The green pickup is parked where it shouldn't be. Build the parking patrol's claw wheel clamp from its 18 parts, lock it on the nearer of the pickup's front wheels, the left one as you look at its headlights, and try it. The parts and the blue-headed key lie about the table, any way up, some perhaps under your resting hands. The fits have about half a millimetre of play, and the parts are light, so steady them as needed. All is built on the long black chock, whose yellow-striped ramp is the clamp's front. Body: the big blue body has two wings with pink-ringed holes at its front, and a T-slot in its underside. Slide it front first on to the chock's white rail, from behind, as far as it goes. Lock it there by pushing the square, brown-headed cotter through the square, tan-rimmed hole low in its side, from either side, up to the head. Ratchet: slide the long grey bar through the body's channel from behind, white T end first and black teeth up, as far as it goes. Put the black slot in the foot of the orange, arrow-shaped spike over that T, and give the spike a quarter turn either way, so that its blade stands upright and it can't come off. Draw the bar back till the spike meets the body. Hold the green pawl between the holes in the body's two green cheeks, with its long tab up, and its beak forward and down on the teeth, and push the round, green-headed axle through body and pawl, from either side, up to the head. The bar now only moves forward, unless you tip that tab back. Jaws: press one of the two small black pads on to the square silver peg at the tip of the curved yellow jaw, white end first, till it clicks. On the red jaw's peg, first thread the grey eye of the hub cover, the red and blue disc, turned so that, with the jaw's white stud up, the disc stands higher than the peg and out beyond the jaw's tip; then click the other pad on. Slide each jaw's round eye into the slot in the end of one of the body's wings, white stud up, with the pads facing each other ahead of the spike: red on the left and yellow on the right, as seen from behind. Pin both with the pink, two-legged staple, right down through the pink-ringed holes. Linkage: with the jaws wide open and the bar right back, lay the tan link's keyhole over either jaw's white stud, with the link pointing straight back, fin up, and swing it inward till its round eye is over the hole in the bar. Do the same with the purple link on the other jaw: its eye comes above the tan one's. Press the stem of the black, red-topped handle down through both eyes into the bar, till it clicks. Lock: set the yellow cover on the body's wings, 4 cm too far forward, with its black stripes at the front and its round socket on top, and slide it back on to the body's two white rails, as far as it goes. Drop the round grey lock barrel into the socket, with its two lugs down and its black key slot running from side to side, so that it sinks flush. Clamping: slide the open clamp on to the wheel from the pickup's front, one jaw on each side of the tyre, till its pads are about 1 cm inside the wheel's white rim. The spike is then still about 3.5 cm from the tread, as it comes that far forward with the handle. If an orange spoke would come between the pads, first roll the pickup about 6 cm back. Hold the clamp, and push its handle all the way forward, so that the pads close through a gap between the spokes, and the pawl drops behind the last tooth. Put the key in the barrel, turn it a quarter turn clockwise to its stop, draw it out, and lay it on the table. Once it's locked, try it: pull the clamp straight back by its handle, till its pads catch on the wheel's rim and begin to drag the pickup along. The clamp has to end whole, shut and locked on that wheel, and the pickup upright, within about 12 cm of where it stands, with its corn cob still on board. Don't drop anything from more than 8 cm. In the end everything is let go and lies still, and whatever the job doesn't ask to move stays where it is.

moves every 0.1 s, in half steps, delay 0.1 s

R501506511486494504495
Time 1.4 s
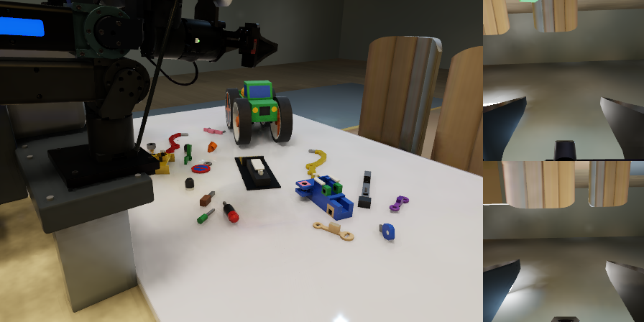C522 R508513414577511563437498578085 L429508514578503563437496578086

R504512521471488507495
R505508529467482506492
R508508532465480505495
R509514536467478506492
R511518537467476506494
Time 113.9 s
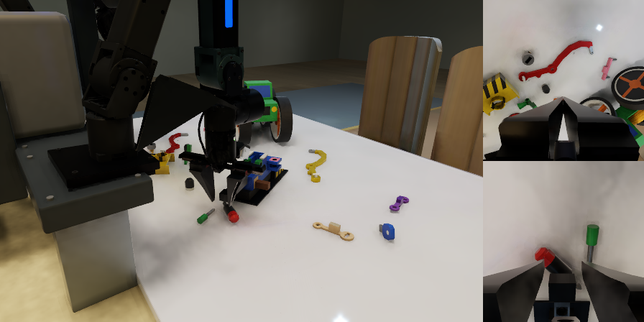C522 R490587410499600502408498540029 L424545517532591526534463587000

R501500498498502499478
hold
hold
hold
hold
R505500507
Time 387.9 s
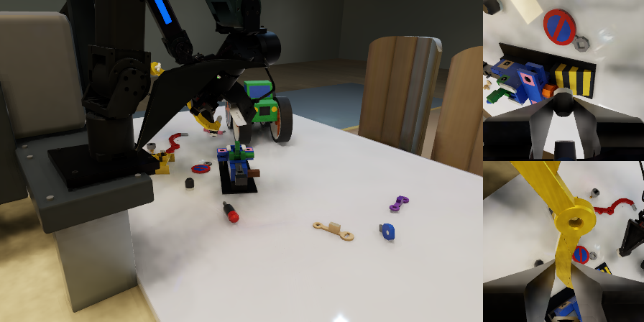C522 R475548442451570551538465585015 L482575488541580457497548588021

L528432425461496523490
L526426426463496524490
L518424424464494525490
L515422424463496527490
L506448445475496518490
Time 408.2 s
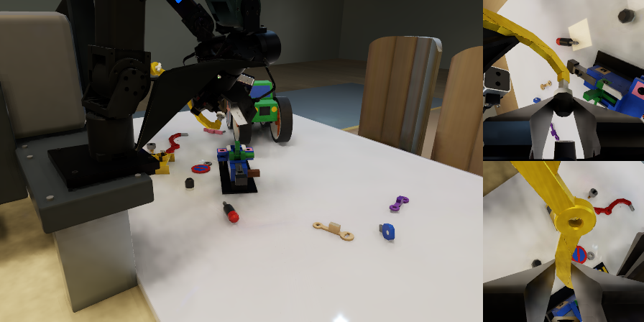C522 R475548442451570552538463585015 L489555459525567430479574564021

R500502497 L505498509
R500502497 L504494511504498495490
R500502497 L501492511507496495490
R500504497 L502492510507498495490
R503504497 L505494507
R503504497 L505494504
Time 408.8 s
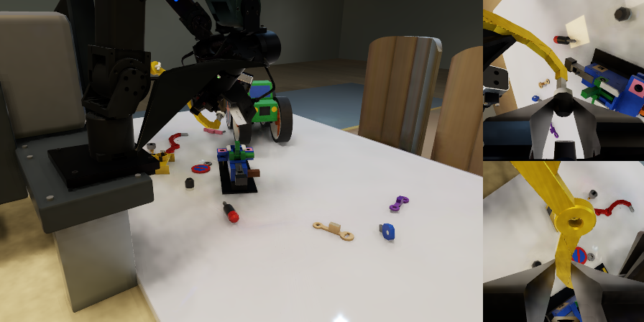C522 R475548442451570552538463585015 L488555460527568432479573565021

R503504497 L505494504
R503504497 L505494504
R503504497 L505494504
R503504497 L505494504
R503504497 L504494501
R503504497 L504494501
R503504497 L503494500
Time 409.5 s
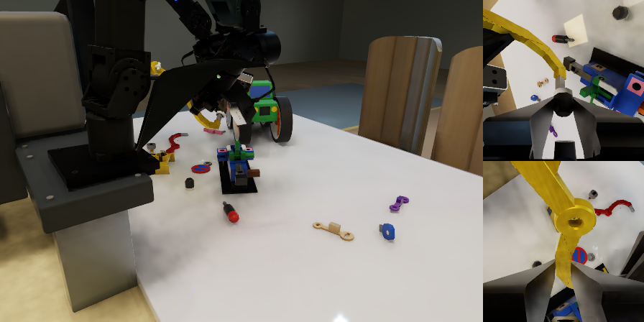C522 R475548442451570552538464585015 L488555460527569433479572566021

R503504497 L503494500
R501504498 L503494500
L504494498
L503494497
L501494498
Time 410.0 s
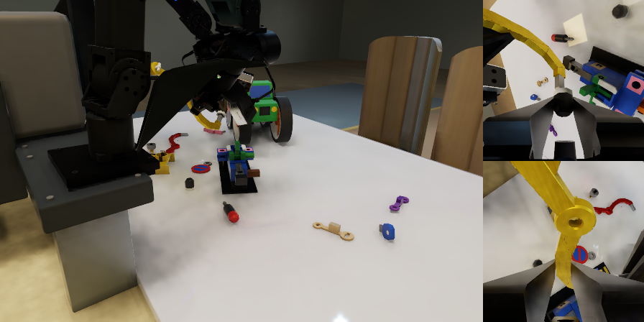C522 R475548442451570552538464585015 L489555461528570434479572567021

L501496498
L501496498
L503494497
L503496497
L501496498
L501496498
L501496498
L501494498
L503496497
L501496496
L500496497
L500496497
L501496496
L501496496
L500496497
L500496497
L501496496
L500496497
L500496497
L500496497
L500496497
L500496497
L500496497
L500496497
L500496497
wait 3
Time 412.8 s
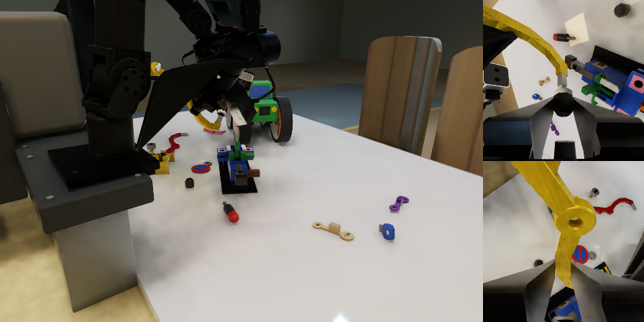C522 R475548442451570551538464585015 L489554460528569433480572566021

hold
L499504494
L499510492497500500490
L499508492
L499506494
L500506497
L500504500
L500504500
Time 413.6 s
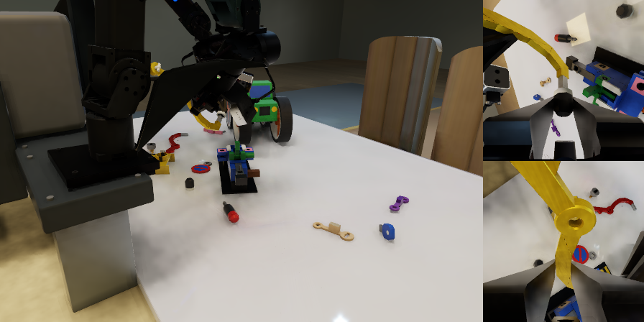C522 R475548442451570551538464585015 L489555459528568432480573565021

L498506499
L500506497
L500504497
L500504500
L500504500
L500504500
L500504500
L500504497
L500504497
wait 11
L500502497
L498506496
L498506496
L498504499
hold
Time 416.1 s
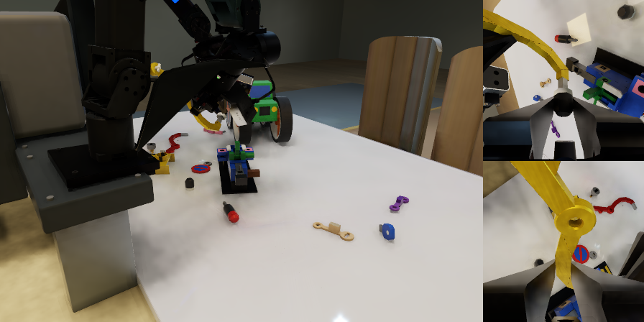C522 R475549442451571551538465585015 L489555459528568432480573565021

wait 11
L498502499
L498504496
L499506494
L499506494
R502496504 L500504497
R500496503 L500504497
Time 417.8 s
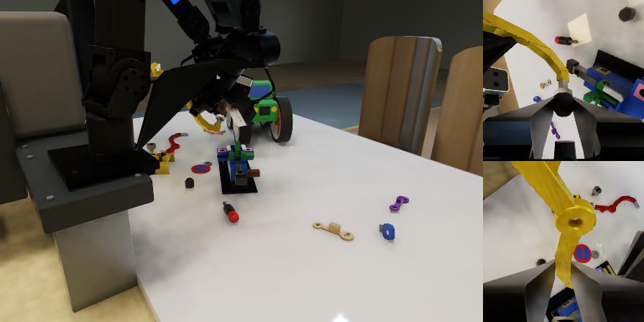C522 R475549441451571550539466586015 L488556458528567432480574564021

R500496503
R500496503
R501496506
R501496506
R501496506
R501496506
R501494506
R501494506
R499496504
R501496506
R501496506
R501494506 L498504496
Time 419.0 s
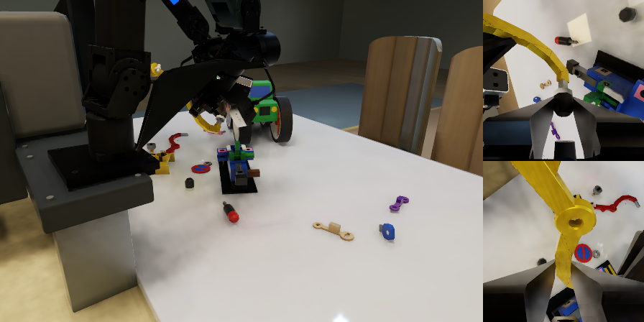C522 R475549441451571550539466586015 L488556457528568432480574565021

R501494506 L496508492
R501494506 L496510489
R501492508507498501490 L496512486499500502490
R501490511507498501490 L495508491
R500490513510498500490 L493510489
